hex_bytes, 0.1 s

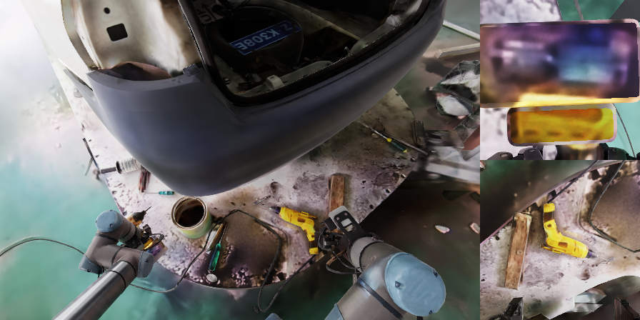R 270 650 175, 4 87 50, -100 3 3, 87. L -452 1048 237, 0 100 -1, -71 -1 -71, 49. Camera 1097, -1 84 55, 100 1 0

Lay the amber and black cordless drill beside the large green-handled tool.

80080080080080080000A7F87FC7FC800800800E6C
